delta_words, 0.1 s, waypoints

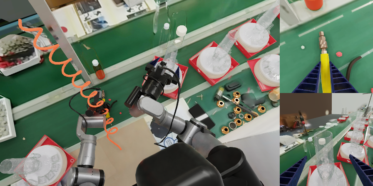R 140 818 466, 47 14 87, 88 1 -47, 103. L -227 1113 356, 1 78 63, 100 0 -2, 22. Camera 1134, 0 94 35, 100 0 0

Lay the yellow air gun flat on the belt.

R right 1 down 6 away 8 tipnear 1 L right 0 tipaway 0 open 27
